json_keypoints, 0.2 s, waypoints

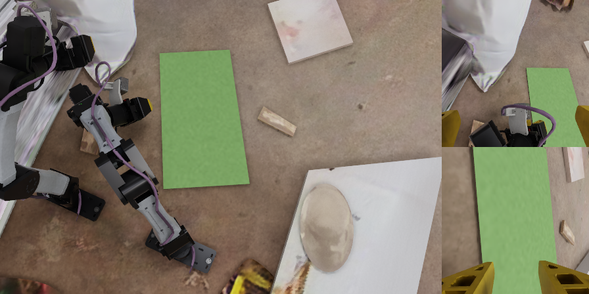R 315 76 111, 69 -42 -59, 27 -61 74, 35. L 286 210 415, 71 13 -70, 41 -88 25, 94. Camera -55 -325 1353, 27 12 -96, 41 -91 0
{"right": {"points": [233.1, 126.5, 182.2, 307.9, 92.7, 90.5, 322.8, 59.2, 131.4]}, "left": {"points": [200.9, 194.8, 498.8, 309.0, 160.4, 429.7, 262.5, 260.3, 401.1]}}

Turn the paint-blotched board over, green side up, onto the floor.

{"right": {"points": [230.4, 129.8, 188.1, 303.1, 99.3, 93.4, 320.1, 64.7, 134.1]}, "left": {"points": [200.9, 194.8, 498.8, 309.1, 160.2, 429.7, 262.4, 260.7, 401.0]}}
